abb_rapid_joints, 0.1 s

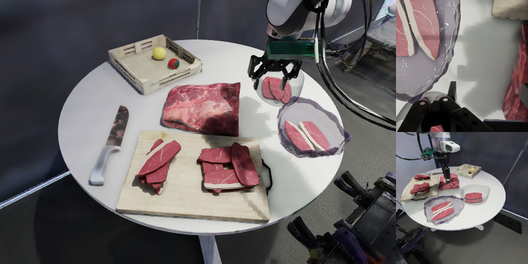R joints -4 25 -5 -115 5 139 25, 592 -86 145, -3 3 -100, 59 81 1, 80. Camera 227 501 606, 54 -46 -71, -62 -78 3
MoveAbsJ [-3.6,24.9,-5.1,-115.2,5.4,138.6,25.2], vmax, fine, tool0;
g_MoveTo 79.7;

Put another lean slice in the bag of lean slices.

MoveAbsJ [0.3,18.6,-4.9,-125.0,3.1,143.9,29.4], vmax, fine, tool0;
g_MoveTo 79.2;
